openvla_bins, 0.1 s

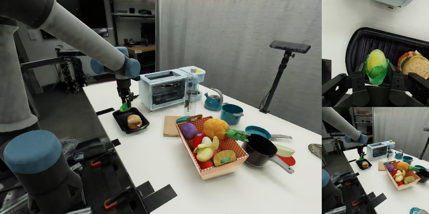R -198 -21 900, 0 87 49, 69 35 -63, 41. Camera 518, 0 -87 -49

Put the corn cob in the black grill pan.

128 133 132 128 128 128 5
